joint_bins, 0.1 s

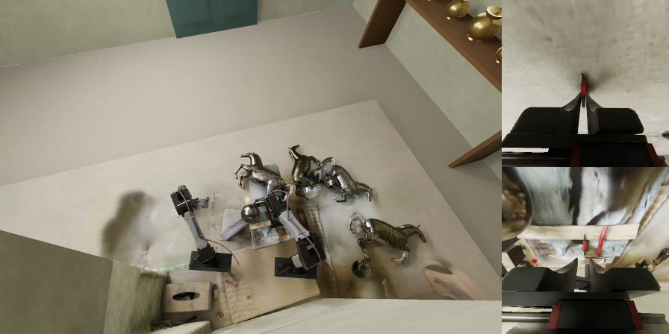R joints 29 85 52 -50 2 9, 204 -114 304, 13 5 -99, 34 -94 0, 24. L joints 31 160 94 -28 7 112, 353 460 14, 2 -14 -99, -98 -17 1, 10. Camera -163 3 1672, 47 3 -88, 7 -100 0

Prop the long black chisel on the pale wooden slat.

125 124 133 118 128 125 73 128 120 124 125 128 123 0
